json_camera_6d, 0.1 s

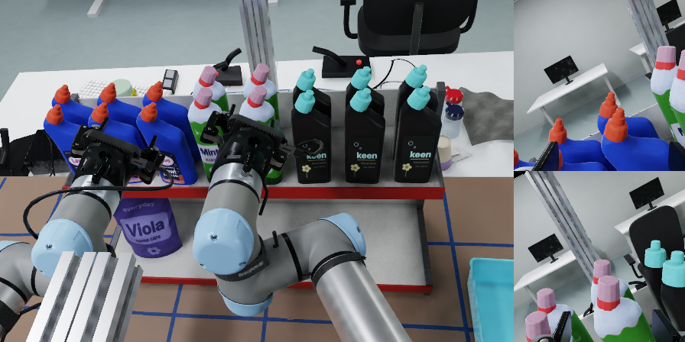R -9 -94 875, 13 -63 77, 92 36 14, 69. L -228 -75 912, 12 -63 77, 92 35 14, 87. Camera 1196, -13 -66 -74
{"right": {"position": [-0.009, -0.094, 0.875], "rotation": [0.360, -0.692, -0.626, 0.924, 0.357, 0.136], "gripper": 0.069}, "left": {"position": [-0.228, -0.075, 0.912], "rotation": [0.360, -0.693, -0.625, 0.925, 0.354, 0.141], "gripper": 0.087}}

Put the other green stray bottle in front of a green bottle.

{"right": {"position": [-0.014, -0.070, 0.844], "rotation": [0.362, -0.690, -0.627, 0.923, 0.358, 0.138], "gripper": 0.087}, "left": {"position": [-0.228, -0.075, 0.912], "rotation": [0.359, -0.693, -0.626, 0.925, 0.353, 0.140], "gripper": 0.088}}
